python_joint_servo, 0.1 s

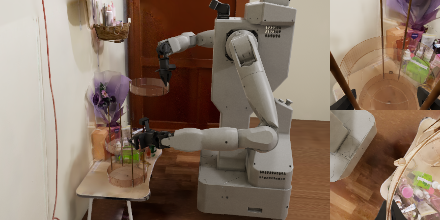R joints -78 -48 85 123 -17 -39 71, 394 -12 721, -16 33 -93, 85 53 4, 6. L joints -22 30 13 -105 22 10 41, 496 345 540, 77 -57 -28, -59 -80 0, 76. Camera 145 1791 1233, 13 -93 -34, -99 -14 0
right.servo_j([-1.358, -0.832, 1.479, 2.143, -0.300, -0.677, 1.239])
right.gripper.move(0.006)
left.servo_j([-0.389, 0.526, 0.230, -1.837, 0.379, 0.180, 0.707])
left.gripper.move(0.076)

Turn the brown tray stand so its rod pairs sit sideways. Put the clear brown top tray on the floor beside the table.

right.servo_j([-1.327, -0.920, 1.487, 2.188, -0.298, -0.679, 1.221])
right.gripper.move(0.000)
left.servo_j([-0.349, 0.567, 0.220, -1.781, 0.396, 0.157, 0.778])
left.gripper.move(0.070)
